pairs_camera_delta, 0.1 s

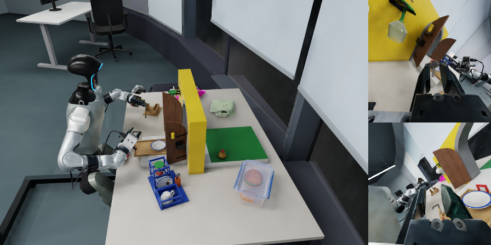R -225 39 1233, 35 -74 58, 80 56 22, 25. L -217 -96 1472, 73 32 -60, -61 -9 -79, 17. Camera 909, 0 -82 -57

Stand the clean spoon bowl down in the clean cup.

R: position x=+0 y=+0 z=+0 rotation rx=-0.1 ry=-0.1 rz=-0.1 grip=+1 | L: position x=+3 y=+15 z=-38 rotation rx=-7.5 ry=+5.2 rz=+1.7 grip=-17
